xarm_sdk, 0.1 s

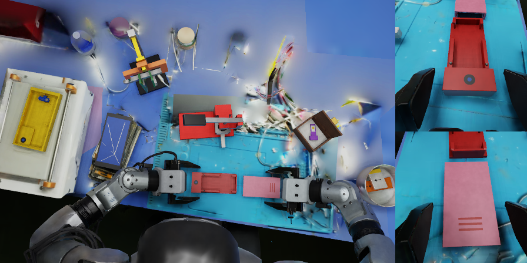R 146 -173 23, 3 78 -62, 100 -4 -1, 67. L 150 8 24, -1 -88 -48, -100 1 2, 68. Camera 159 8 873, 14 0 -99, 4 -100 1
right.set_servo_cartesian([145.6, -173.2, 23.1, -179.2, -51.7, 86.9])
right.set_gripper_position(700)
left.set_servo_cartesian([149.7, 7.6, 24.3, 177.9, -61.4, -88.4])
left.set_gripper_position(707)

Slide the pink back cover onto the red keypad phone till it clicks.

right.set_servo_cartesian([145.6, -172.0, 18.1, -179.5, -51.7, 87.7])
right.set_gripper_position(704)
left.set_servo_cartesian([149.8, 8.4, 18.0, 177.6, -61.3, -87.8])
